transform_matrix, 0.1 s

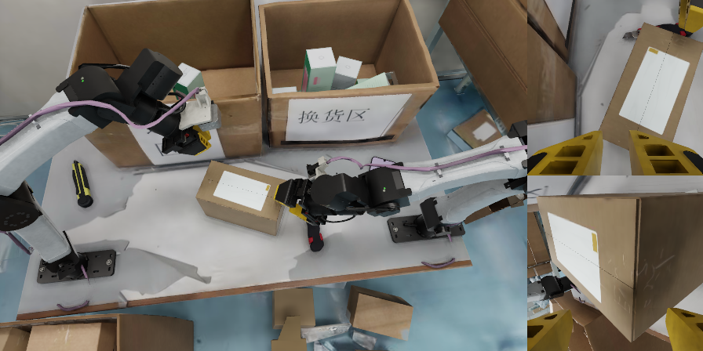R 56 -89 163, 30 71 -63, -25 -58 -78, 61. L 174 76 284, 0 -59 -81, -100 1 0, 17. Camera -205 -24 865, 44 -3 -90, -11 -99 -2
right matrix: 0.921 -0.247 0.302 0.056 -0.390 -0.580 0.715 -0.089 -0.002 -0.776 -0.631 0.163; gripper: 0.061
left matrix: -0.005 -1.000 -0.004 0.174 -0.806 0.006 -0.592 0.076 0.592 0.000 -0.806 0.284; gripper: 0.017

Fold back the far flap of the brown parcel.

right matrix: 0.920 -0.247 0.303 0.056 -0.391 -0.580 0.715 -0.090 -0.001 -0.776 -0.630 0.163; gripper: 0.060
left matrix: -0.141 -0.985 -0.102 0.162 -0.799 0.174 -0.576 0.042 0.585 0.000 -0.811 0.256; gripper: 0.011
